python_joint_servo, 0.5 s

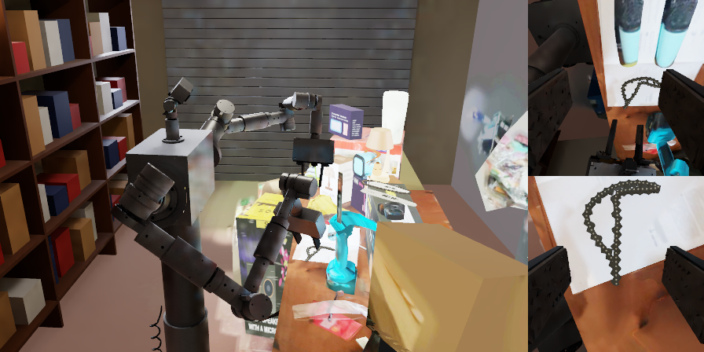R joints 146 -98 -109 -97 42 100 2, 447 32 73, 23 45 -87, 90 -44 1, 61. L joints 25 40 -52 -114 -103 87 -155, 446 264 191, -3 -30 -95, 99 -13 1, 56. Torso joints 397. Base. Head 12 42. Camera 473 -1288 781, -12 93 -34, 99 13 0
right.servo_j([2.552, -1.711, -1.900, -1.699, 0.733, 1.744, 0.034])
right.gripper.move(0.061)
left.servo_j([0.442, 0.703, -0.909, -1.981, -1.800, 1.510, -2.702])
left.gripper.move(0.056)
torso.move(0.397)
base.move(0.000, 0.000, 0.000)
head.move(0.210, 0.734)

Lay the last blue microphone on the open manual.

finish()
